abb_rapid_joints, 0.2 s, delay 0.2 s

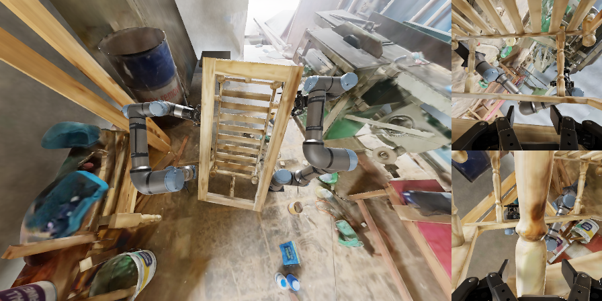R joints -93 -88 -63 -183 160 -24, 294 -358 837, -25 96 -15, -62 -28 -74, 79. L joints -81 -65 -91 -155 20 3, 251 110 767, -7 -96 -26, 62 -24 74, 57. Camera -329 -19 1390, 49 2 -87, 3 -100 -1
T_ROB_R: MoveAbsJ [-93.4,-87.6,-63.4,-183.2,160.1,-24.0], vmax, fine, tool0;
T_ROB_R: g_MoveTo 79.3;
T_ROB_L: MoveAbsJ [-80.9,-64.8,-90.6,-155.3,20.0,2.6], vmax, fine, tool0;
T_ROB_L: g_MoveTo 57.2;

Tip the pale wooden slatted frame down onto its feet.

T_ROB_R: MoveAbsJ [-98.0,-90.9,-59.4,-187.7,156.2,-28.5], vmax, fine, tool0;
T_ROB_R: g_MoveTo 79.7;
T_ROB_L: g_MoveTo 57.3;
